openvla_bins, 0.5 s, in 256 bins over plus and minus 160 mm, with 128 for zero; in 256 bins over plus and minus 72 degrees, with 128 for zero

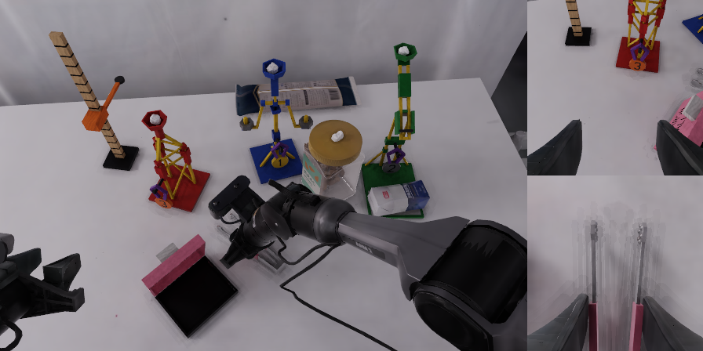R -29 114 755, -29 32 90, 67 -61 43, 36. L -276 112 540, 15 -30 94, 99 10 -12, 47. Camera 707, -4 -57 -82

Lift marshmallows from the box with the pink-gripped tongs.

128 131 131 126 130 127 83 128 128 128 128 128 128 116
